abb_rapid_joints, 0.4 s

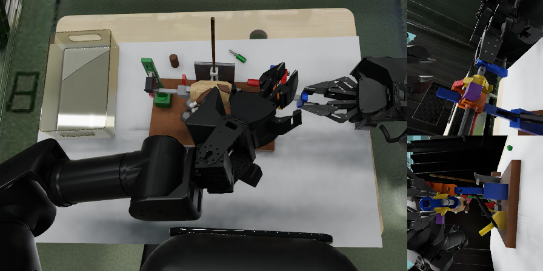R joints -90 -54 151 -89 91 63 -49, 411 -158 157, 7 100 0, -100 7 -6, 23. L joints -43 34 -72 -132 -106 -6 -56, 417 -99 246, 80 -58 -16, 51 79 -33, 22. Camera 137 8 821, 29 6 -96, 1 -100 -6
T_ROB_R: MoveAbsJ [-89.6,-53.5,150.8,-89.3,90.9,63.2,-49.2], vmax, fine, tool0;
T_ROB_R: g_MoveTo 22.7;
T_ROB_L: MoveAbsJ [-42.5,33.7,-72.1,-131.9,-106.5,-5.9,-56.3], vmax, fine, tool0;
T_ROB_L: g_MoveTo 21.8;

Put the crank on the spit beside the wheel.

T_ROB_R: MoveAbsJ [-89.8,-52.7,150.9,-89.9,91.9,62.9,-47.2], vmax, fine, tool0;
T_ROB_R: g_MoveTo 0.0;
T_ROB_L: g_MoveTo 22.7;
